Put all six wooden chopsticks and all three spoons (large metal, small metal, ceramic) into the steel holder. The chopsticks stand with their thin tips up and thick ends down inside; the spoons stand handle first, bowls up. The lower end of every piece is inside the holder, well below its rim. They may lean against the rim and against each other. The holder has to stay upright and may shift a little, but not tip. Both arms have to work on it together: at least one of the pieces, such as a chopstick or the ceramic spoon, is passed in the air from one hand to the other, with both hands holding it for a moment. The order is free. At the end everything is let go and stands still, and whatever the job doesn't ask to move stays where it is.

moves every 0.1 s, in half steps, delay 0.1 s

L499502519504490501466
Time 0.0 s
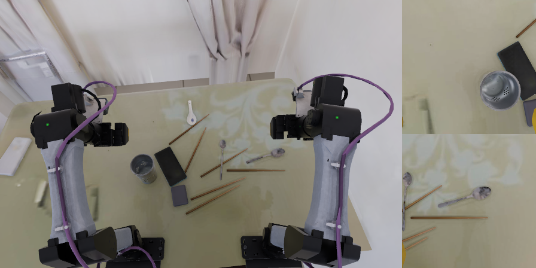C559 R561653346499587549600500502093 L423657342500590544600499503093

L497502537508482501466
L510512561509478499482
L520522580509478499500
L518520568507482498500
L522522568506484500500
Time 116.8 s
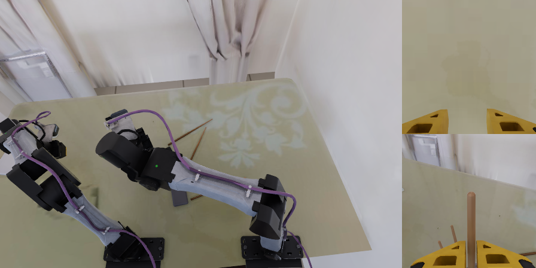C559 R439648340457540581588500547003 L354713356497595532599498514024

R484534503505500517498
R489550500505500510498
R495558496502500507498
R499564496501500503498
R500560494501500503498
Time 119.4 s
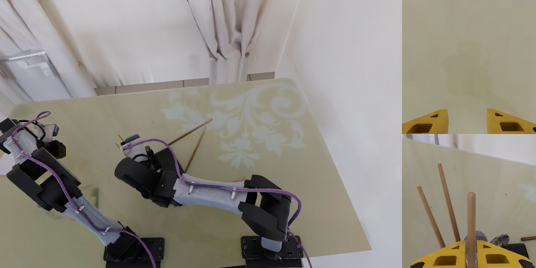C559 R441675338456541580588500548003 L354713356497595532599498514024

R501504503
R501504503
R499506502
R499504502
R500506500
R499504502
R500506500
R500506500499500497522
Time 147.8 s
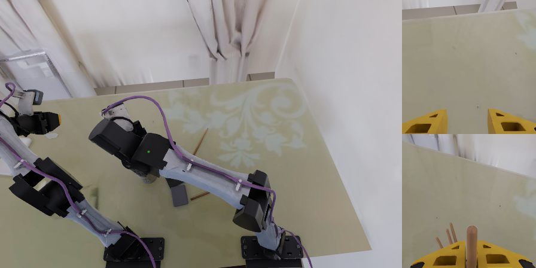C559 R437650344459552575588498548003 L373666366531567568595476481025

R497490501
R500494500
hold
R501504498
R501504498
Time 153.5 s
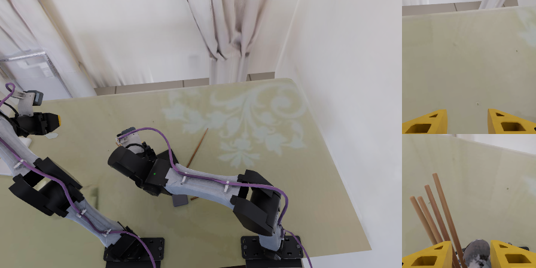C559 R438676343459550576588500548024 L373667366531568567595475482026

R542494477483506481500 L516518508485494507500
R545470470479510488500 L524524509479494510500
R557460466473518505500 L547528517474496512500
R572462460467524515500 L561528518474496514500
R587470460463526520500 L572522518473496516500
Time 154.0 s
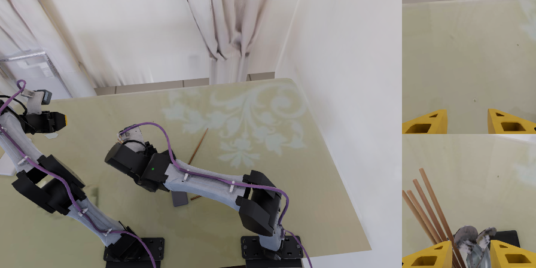C559 R443673341466559573591500541024 L378672368530574560595474484026

R588470462461526526500 L577512516476496519500
R569478468466520522500 L554496509484494520500
R575498474465520519500 L555496507487496519500
R579516476460520515500 L557500508487496519500
R573522476464518510500 L551502506487496517500
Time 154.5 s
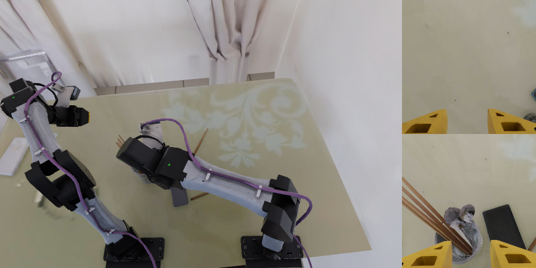C559 R456666337468566568595521525024 L393677373529583548596476483026

R575526476464518510500 L562504510487498517500
R573532476462518512500 L567502510489498517500
R566536477465516508500 L556500505492496516500
R565536479465518508500 L559500507492498516500
R564540477465518508500 L559500509491496518500
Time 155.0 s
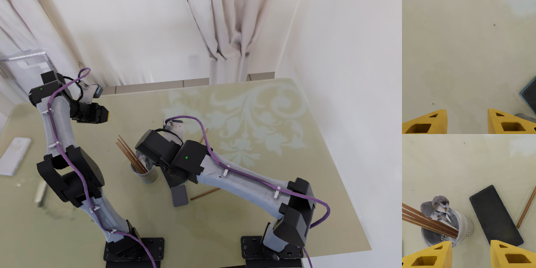C559 R467668337471574561595532506024 L407681376528588538596477481026

R560540477468516507500 L551500506494496517500
R563544478466518507500 L559506507492498516500
R562546476463518508500 L562512506491498518500
R558544476466516505500 L551510506494496517500
R558546475464516506500 L557516506492498516500
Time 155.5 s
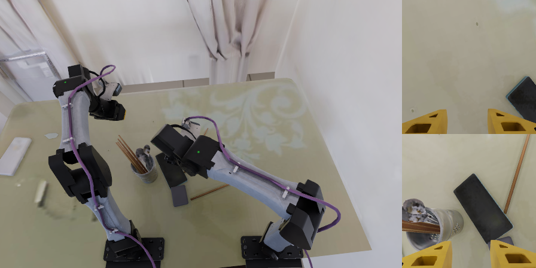C559 R477674338475581553592537488024 L421683379526592531596481478026

R560548471464518506500 L559520509492496516500
R556544469466516505500 L549522507492496516500
R559544468464516506500 L556528510490498516500
R559546468463518508500 L557536512489496517500
R554544469466516505500 L546536513489496517500
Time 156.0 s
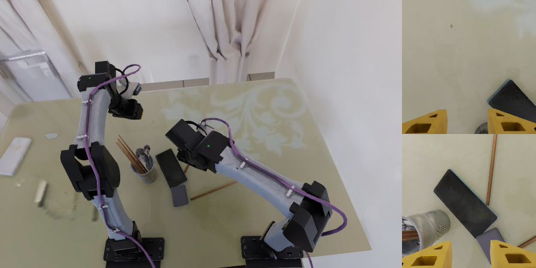C559 R486680338478587544588537469024 L435686380523594525595483475026

R555546465464518506500 L553534513491498518500
R554546462463518508500 L556528516494498517500
R552542464466516507500 L548522515496496516500
R554542462464518506500 L555524514496496518500
R552542462461518507500 L557528512496496518500
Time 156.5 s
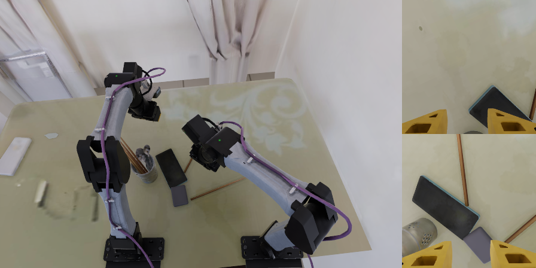C559 R495686339480592533580535452024 L448692382520597517595485472026

R548540462466516507500 L546524513496496518500
R551542459464518506500 L552528509496498518500
R553544455461518507500 L555530507495498519500
R547540458466516507500 L547526506496498518500
R550542457464518506500 L554528505496498518500
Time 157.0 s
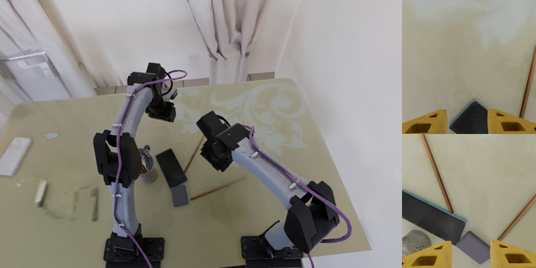C559 R504692339481595523571529436024 L462698384516598513594489469026

R549544454463520508500 L556532499496498518500
R546540457466518507500 L546528498496498518500
R550544457464520506500 L553532496496502518500
R548544456464520506500 L556532497496502518500
R546546455464518506500 L548530496498502518500
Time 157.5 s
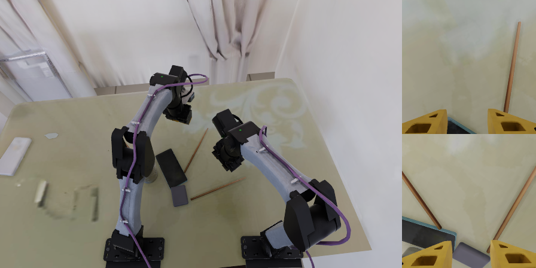C559 R513698340482597515560523423024 L476703385514598510593491465026

R547550453462518505500 L549532494498502518500
R543552452460518505500 L543530492498502516500
R542552449460518505500 L539528497500500517500
R526542448464512504500 L521520495499498515500
R520538446466510507500 L515518495499498515500
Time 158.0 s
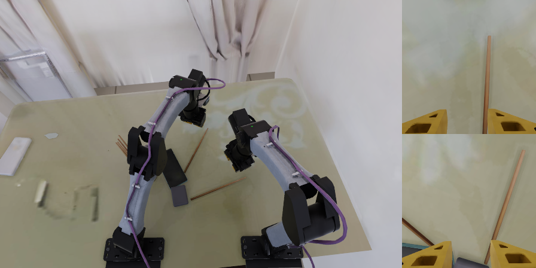C559 R523703340482598508548516414024 L488709386512599509592492460026

R517534449468508507500 L511516493501498515500
R521538448466510507500 L513516494501498515500
R517536447468508505500 L515518493501498515500
R512530445470506506500 L510516495501498515500
R509528446470506506500 L506514496501498515500
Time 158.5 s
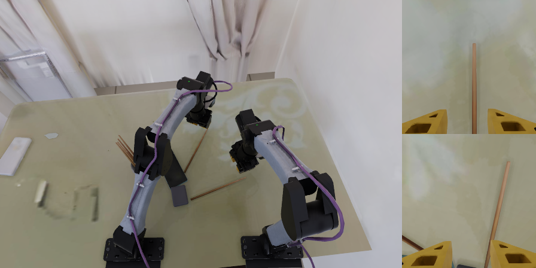C559 R527707340481598504542512410024 L493711385511599508591493459026

R510528448470506506500 L502514494501498515500
R510528448470506506500 L504514495502500513500
R511528447471506504500 L505514493502500513500
R505524444473504505500 L502512494502498513500
R501522445475502506500 L497510497502498513500
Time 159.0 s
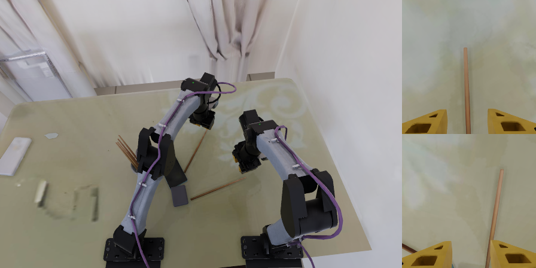C559 R529708340481598502539509408024 L496712385511599508591494458026

R500520447475502506500 L494508498502498513500
R500520449475502506500 L491506497502496513500
R500518449475502506500 L491508495502496513500
R500518449475500506500 L489508494502496513500
R499516455479500505500 L491508495500498513500
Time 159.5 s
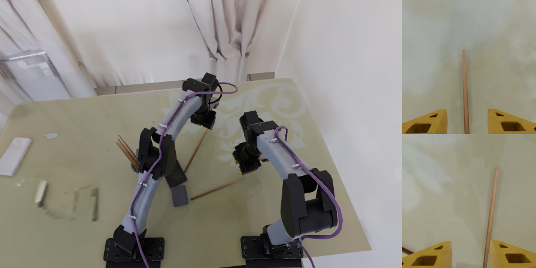C559 R529709338481598499538507408024 L496712385509599509591495458026

R499510468486500503500 L491508495499498508500
R498502482492500504500 L493506495500500506500
R498500493 L496502501
hold
hold
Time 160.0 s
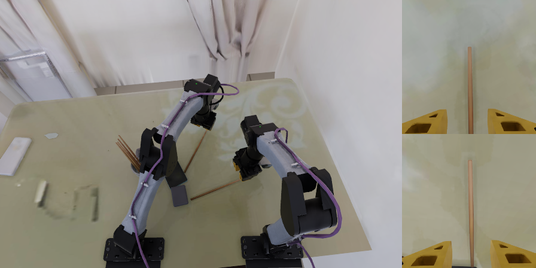C559 R529711333478597491537500407024 L495713385504599509591500459026

hold
hold
hold
hold
L502496501
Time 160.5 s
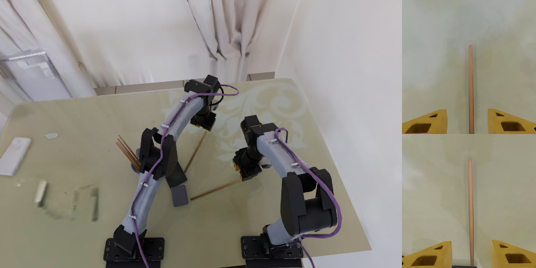C559 R529711333478597491537500407024 L495714385504600508591500459026

L502496501
L504496501
L505492504
L505492504
L503492503
L503492503
L513498517509498493500
L522502532517498489500
L518524521514498490500
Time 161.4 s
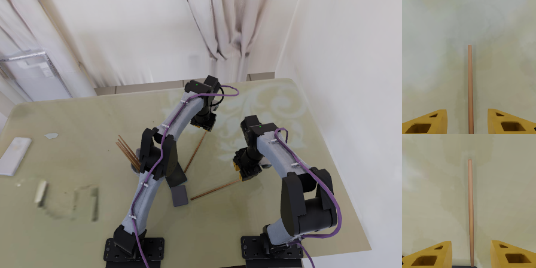C559 R529711333478597491537500407024 L495715385504600509591500459026

L514534507511498493500
L509516503511498493500
L510502508511498493500
L509490512512498491500
L505490508509498493500
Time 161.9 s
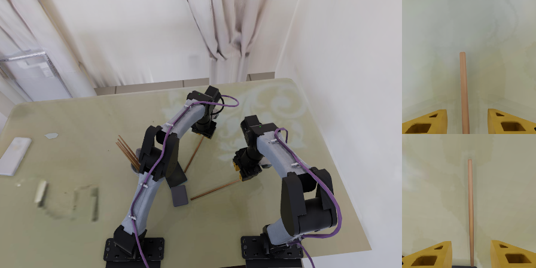C559 R529711333478597491537500407024 L495727383503600508591500458026

L503494503506498496500
L502488505506498496500
L502488505506498496500
L501490503505498498500
L501494503
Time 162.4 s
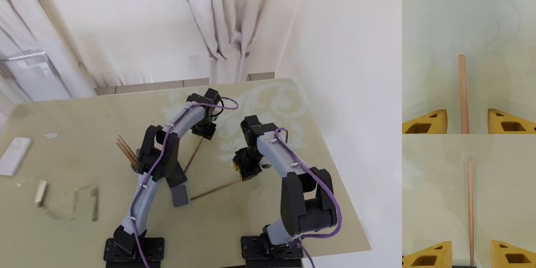C559 R529711333478597491537500407024 L495729383504600508591500458026

L500498500
L500502500
L499504497501498498500
L498508493498498499500
L498508493
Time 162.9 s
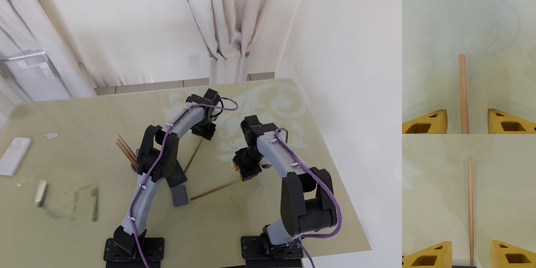C559 R529711333478597491537500407024 L495729383504599509591500458026

L498508493
L498508495
L498508495
L498506495
L496506494
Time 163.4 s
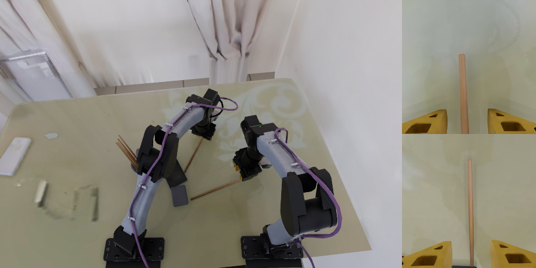C559 R529711333478597491537500407024 L495729383505599510591500459026

L496506494
L498506495
L497506497
L497506497
L499506497
L499506497
L499506497
L499506497
L499506497
L499506497
L499504497
L499504497
L499504497497500501474
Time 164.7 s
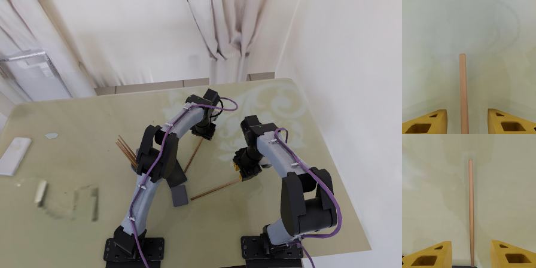C559 R529711333478597491537500407024 L495729383505599510591500459026

L499504497497500501474
L499504497497500501490
L498504499
L498504499
L498504499
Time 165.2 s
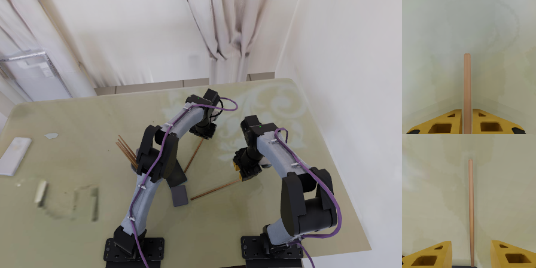C559 R529711333478597491537500407024 L495729383505599510591500459003

L502490501
L504476501
L503454499496498505497
L500432494495496507497
L499406508512490507497
L495390524528484504497
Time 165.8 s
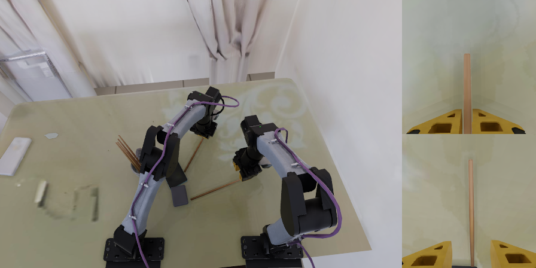C559 R529711333478597491537500407024 L496726382502600505592500460003

L492402527533484503497
L486376531545482499497
L484348532556480497497
L492356533553484494497
L504370542550488491497
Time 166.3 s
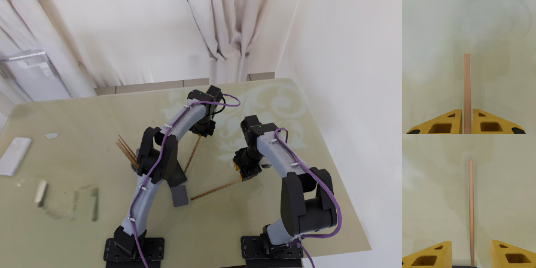C559 R529711333478597491537500407024 L492719381494599512594510469003

R498500499 L495378532550486491497
L480378514551484495497
L472362507555482495497
L473338509565482492497
L486358520557486489497
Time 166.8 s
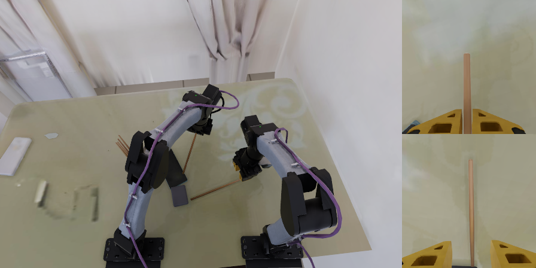C559 R529711333478597491537500407024 L488708378490596526596517477003

L481366512557486491497
L475372506556484493497
L476388502549486494497
L472372500553486494497
L469364497558484492497
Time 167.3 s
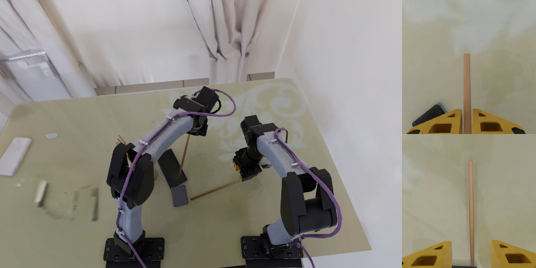C559 R529711333478597491537500407024 L482696374486590542597522486003

L461366486558482493497
L457360482560482492497
L454358481563482491497
L454368481560482492497
L453368478563482491497
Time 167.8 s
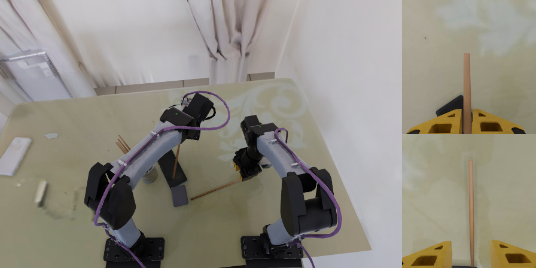C559 R529711333478597491537500407024 L475684367480580556597526497003

L451368476565482492497
R498500499 L453376476561482490497
L451372476564482489497
L448370473565480490497
L450380473561482490497
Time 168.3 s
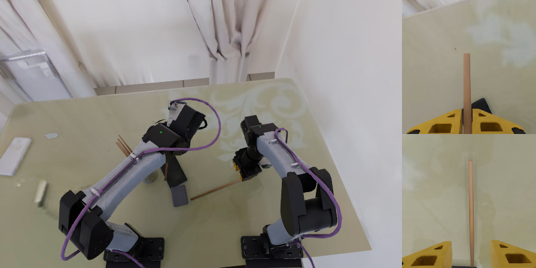C559 R529711333478597491537500407024 L467672359475566571596527508003

L447374470564480487497
L443372469567480486497
L450384473561482486497
L445380469565482485497
L442380466568480484497
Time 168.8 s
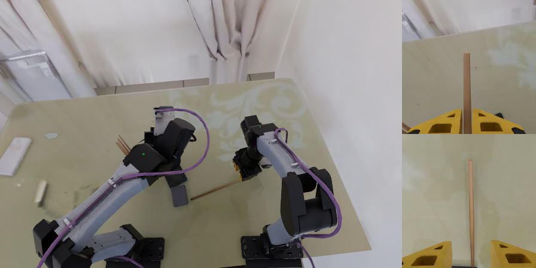C559 R529711333478597491537500407024 L459661352470548583595524520003

L435390461568480484497
R498500499 L429390461569478481497
L425408466564476481497
L428422469559476483497
L441432476550480484497
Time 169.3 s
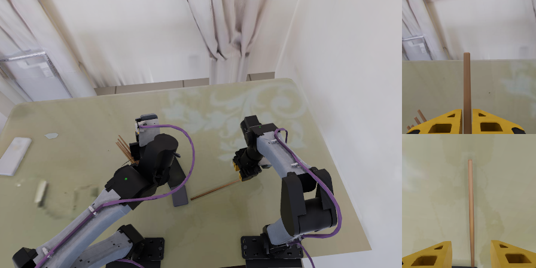C559 R529711333478597491537500407024 L450653346466526590594516531003

L444436479546480485497
L446436480543480482497
L448440479540480483497
L453442476538482484497
L459448479533486485497
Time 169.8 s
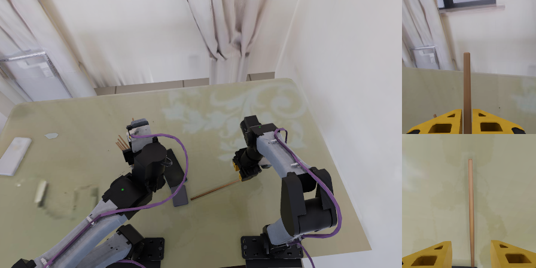C559 R529711333478597491537500407024 L445653345459515590591511539003

R498500499 L461454477529488485497
L463458478526488486497
L465462479524488487497
L467462479524490487497
L469456480523490485497
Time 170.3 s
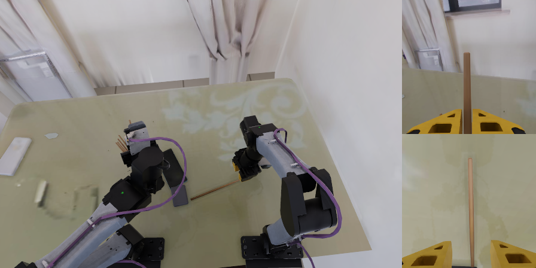C559 R528711333478597491537500407024 L442654344457513589590511542003

L471452481524492486497
L473450481524492486497
L473450481524492486497
L475452482524492486497
L478456484522492487497
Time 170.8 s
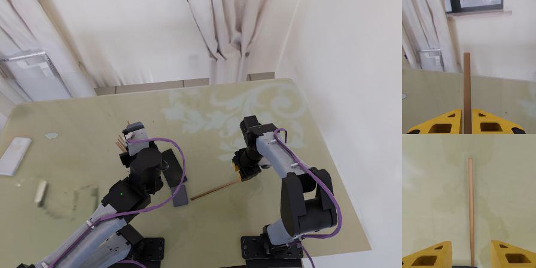C559 R528711333478597491537500407024 L441653343456511589590509543003

L486470491514494490497
L492484497508498495497
L498492499
L502496501
hold
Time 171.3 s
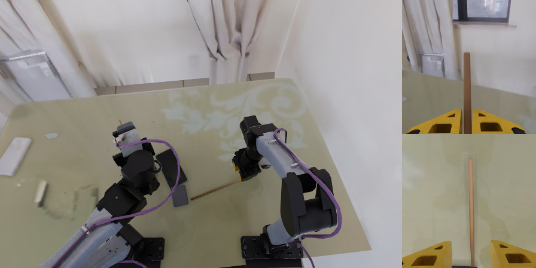C559 R528711333478597491537500407024 L438649342453506588588501547003

L504502501
L504502501
L504502501
L504504501
L504504501
L502504501
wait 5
R495508513506502500500 L501504498506500496497
R488516527512502502500 L501506498512498490497
R485530524512502502500 L501522498512498490497
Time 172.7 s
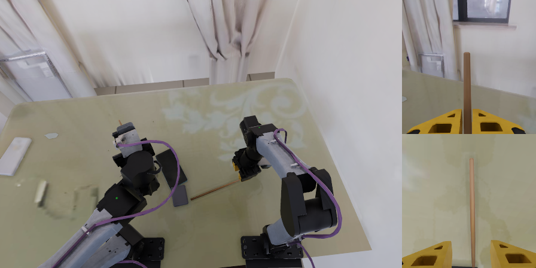C559 R528712333478597492537501407024 L438650341453506588588501547003

R486538520510502502500 L501532498512498490497
R491548507504500501500 L501544496510498491497
R495552502500500500500 L502550494507498492497
R499554497496498499500 L503550492507498494497
R499554496492498497500 L501546492507498494497
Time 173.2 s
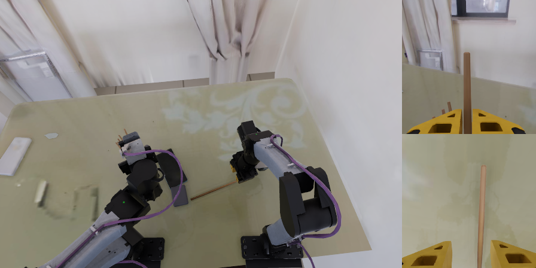C559 R527718334477597496536505407024 L439661341454506589589501546003

R499542497492498497500 L498526493509496493497
R501536498494500498500 L498518495510494491497
R501530498 L498512495510494491497
R501530496494500498500 L498518495509494493497
R501528496492500497500 L497518497507494492497
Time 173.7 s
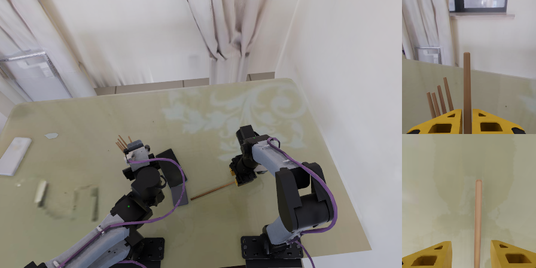C559 R527723333477597495537504407024 L439670340455506589589502545003

R501524498492500497500 L497508497507494492497
R501522496492500497500 L497502497507496494497
R502520494492500497500 L497506497506496496497
R503520492492500497500 L499512497
R503520491492500497500 L499512497501496498497
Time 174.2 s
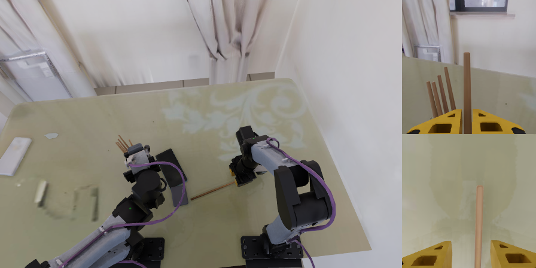C559 R526725333477597495537503407024 L439673340455506589589500545003

R503520491492500497500 L501510498
R503520492492500497500 L498508499
R502518494492500497500 L498506499
R502516494492500497500
R502516494492500497500 L498498499503496497497
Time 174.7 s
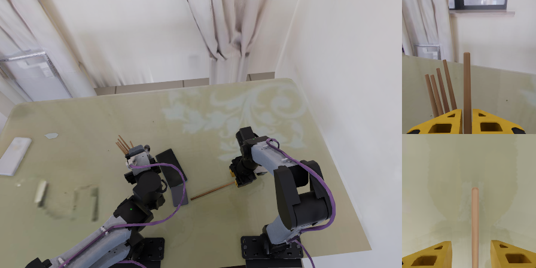C559 R527725333478597494537503407024 L439675339455506589589501545003

R502516494492500497500 L498498499503496497497
R501514496 L498498499503496497497
R500506500
hold
hold
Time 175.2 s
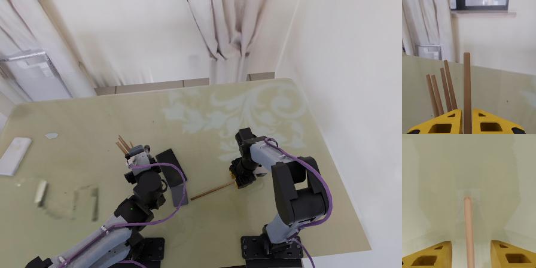C559 R527727332478597491537499407024 L439675339454506589589501546003

hold
hold
hold
hold
hold
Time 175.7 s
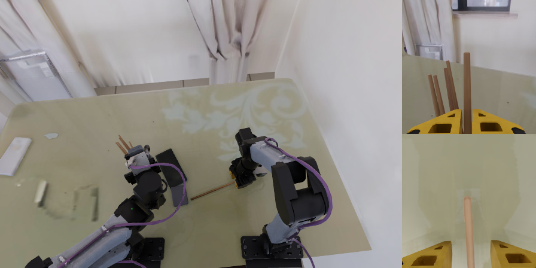C559 R527727332478597491537499407024 L438675339454506588588500547003

hold
R499500502500498500476 L502500501500500500522
R499500502500498500476 L502500501500500500522
R502500501500498500492 L500500500499500502516
hold
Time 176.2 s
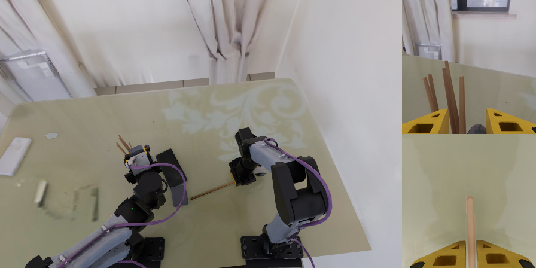C559 R527727332478597491537500407003 L439675339454506589589499546023

hold
hold
R504484501 L496506494493496506500
R508470503 L491508490487494512500
R517444489495498496498 L490502486484494515500
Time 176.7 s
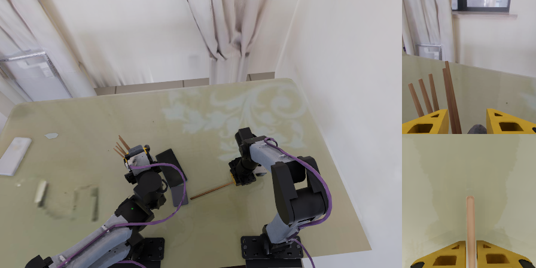C559 R526727332478597491537500407003 L439675339453506588588499547023

R526424471488494491497 L493494485484494515500
R528426464487494489497 L494484487488496510500
R514422484505488487498 L498464487492498505500
R499420502521482484497 L501456485492500505500
R479416518533474485497 L497456486489502502500
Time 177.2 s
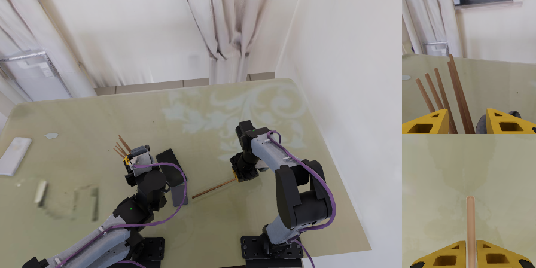C559 R528718333483598489541497409003 L439675337452510587588510547023

R461412524542468485497 L490462486483502500500
R477434515529478489498 L487476489485502501500
R478436513529478489498 L481488489482504498500
R474432514532474488498 L473496488477504494500
R479440511529478489498 L476492491481502493500
